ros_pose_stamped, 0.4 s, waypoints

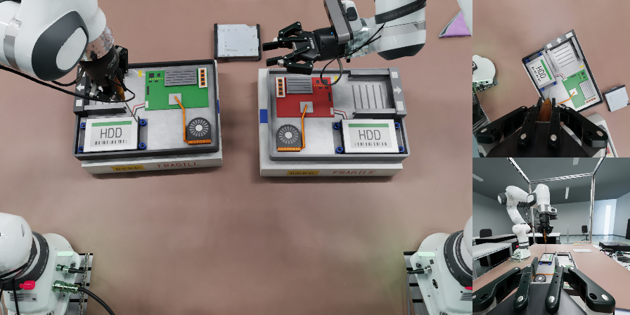R 446 -56 301, -17 98 -5, 99 17 -1, 39. L 348 290 298, 1 -1 -100, 92 -39 2, 24. Camera -95 19 1042, 35 0 -94, 0 -100 0
right_pose: {position: {x: 0.4463, y: -0.0555, z: 0.3006}, orientation: {x: -0.467, y: -0.552, z: -0.443, w: 0.529}}
right_gripper: {position: 0.0395}
left_pose: {position: {x: 0.3477, y: 0.2901, z: 0.2982}, orientation: {x: 0.833, y: 0.552, z: 0.004, w: 0.007}}
left_gripper: {position: 0.0238}

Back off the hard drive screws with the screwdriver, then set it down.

right_pose: {position: {x: 0.4462, y: -0.0556, z: 0.3008}, orientation: {x: -0.467, y: -0.552, z: -0.443, w: 0.529}}
right_gripper: {position: 0.0399}
left_pose: {position: {x: 0.3692, y: 0.2858, z: 0.2913}, orientation: {x: 0.984, y: 0.180, z: 0.000, w: 0.001}}
left_gripper: {position: 0.0000}
